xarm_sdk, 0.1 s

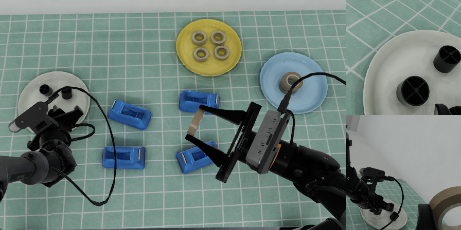R 197 -69 285, 46 89 3, 83 -44 33, 50. L 313 266 49, 73 33 -59, 55 -81 22, 24. Camera -1 0 858, 35 -3 -93, -3 -100 3
right.set_servo_cartesian([196.9, -69.4, 284.9, 85.4, -70.4, 157.2])
right.set_gripper_position(426)
left.set_servo_cartesian([313.2, 266.2, 49.3, 159.7, -50.8, 50.1])
left.set_gripper_position(207)

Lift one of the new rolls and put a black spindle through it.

right.set_gripper_position(378)
left.set_servo_cartesian([312.3, 264.5, 60.9, 160.2, -50.2, 49.2])
left.set_gripper_position(180)
